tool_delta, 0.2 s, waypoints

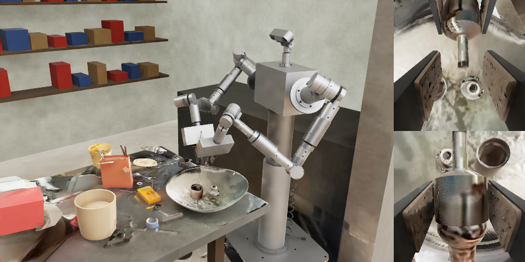R 26 733 1610, 16 91 -38, -93 1 -38, 41. L 50 711 1551, -22 82 53, 93 1 38, 36. Camera 884, 0 34 94, 100 0 0

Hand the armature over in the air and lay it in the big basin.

R500500500500500500459 L501500505500500500499
